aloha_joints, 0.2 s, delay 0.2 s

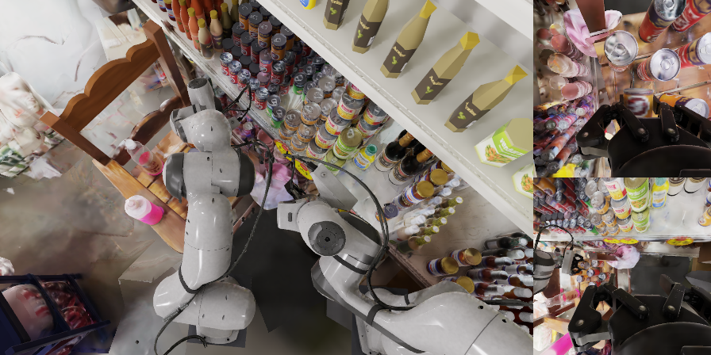R joints 39 -32 14 -155 -20 141 -74, 308 38 421, 46 5 -89, -58 -75 -33, 89. L joints -4 51 16 -93 -21 126 -22, 602 379 73, -24 -10 -97, -68 73 9, 56. Camera 72 133 1335, 30 2 -95, 8 -100 0
[-0.063, 0.898, 0.281, -1.615, -0.363, 2.201, -0.381, 0.63, 0.687, -0.557, 0.237, -2.700, -0.348, 2.462, -1.295, 1.00]

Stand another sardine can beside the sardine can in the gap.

[-0.095, 0.839, 0.311, -1.673, -0.332, 2.199, -0.398, 0.18, 0.688, -0.568, 0.237, -2.707, -0.347, 2.462, -1.295, 1.00]
